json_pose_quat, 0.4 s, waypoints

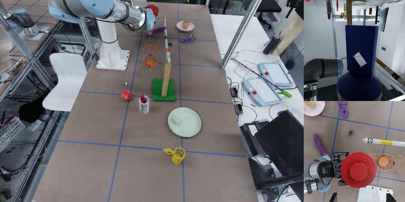R 304 193 495, 0 -1 -100, 16 -99 1, 87. L 323 191 326, 29 -89 34, 95 31 0, 65. Camera 406 -1129 996, -2 57 -82, 100 7 2
{"right": {"position": [0.304, 0.193, 0.495], "rotation": [0.003, 0.997, 0.080, 0.000], "gripper": 0.087}, "left": {"position": [0.323, 0.191, 0.326], "rotation": [0.661, 0.337, 0.468, -0.480], "gripper": 0.065}}

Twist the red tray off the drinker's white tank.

{"right": {"position": [0.323, 0.197, 0.397], "rotation": [-0.003, 0.997, 0.072, -0.001], "gripper": 0.088}, "left": {"gripper": 0.025}}
